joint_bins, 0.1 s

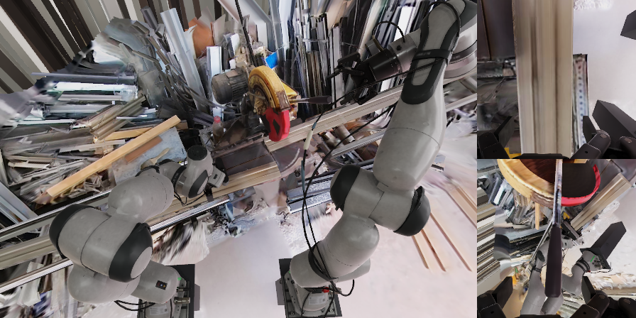R joints 8 8 -45 -71 59 48 20, 461 -330 651, -9 80 -59, -53 -54 -66, 89. L joints -21 -7 -8 -153 0 147 46, 371 110 133, 2 0 -100, -96 -27 -1, 89. Camera -102 -4 1266, 49 -3 -87, -6 -100 0

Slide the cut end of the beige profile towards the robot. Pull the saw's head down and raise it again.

124 131 129 133 132 125 129 254 128 119 129 129 127 118 130 255
